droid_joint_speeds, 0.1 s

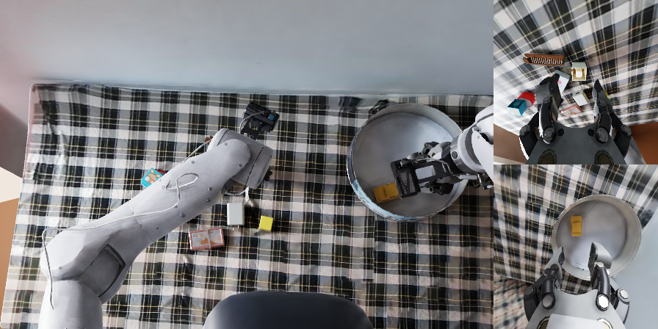R joints 34 -52 -65 -74 -59 -54 -24, 448 -294 144, -10 32 -94, 95 31 0, 46. L joints 33 -76 -29 -78 44 30 -83, 457 45 75, 17 -6 -98, -35 -94 -1, 57. Camera 187 30 1256, 23 2 -97, 8 -100 0

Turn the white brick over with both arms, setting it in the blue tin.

[0.00, 0.00, 0.00, 0.00, 0.00, 0.00, 0.00, 0.61, -0.12, -0.06, 0.32, 0.37, -0.31, -0.05, 0.39, 0.53]
